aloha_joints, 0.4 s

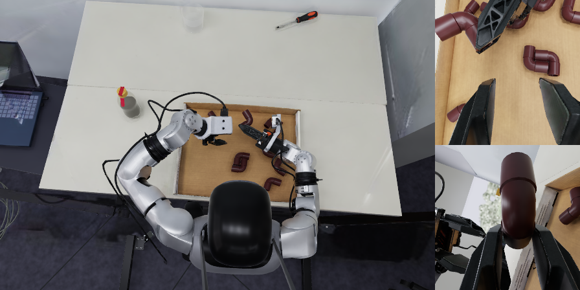R joints -30 -22 1 18 81 56 27, 335 -21 119, 46 89 4, 35 -14 -93, 21. L joints -74 58 -50 -12 -38 47 -57, 291 35 150, 8 -64 -76, -100 -2 -9, 38. Camera -24 53 1003, 32 0 -95, 5 -100 2
[-1.296, 1.014, -0.871, -0.206, -0.669, 0.822, -0.989, 0.46, -0.524, -0.376, 0.012, 0.313, 1.407, 0.984, 0.465, 0.26]

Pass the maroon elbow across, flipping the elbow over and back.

[-1.296, 1.014, -0.871, -0.206, -0.669, 0.822, -0.989, 0.47, -0.408, -0.403, 0.269, 0.216, 0.425, -0.154, 0.782, 0.12]
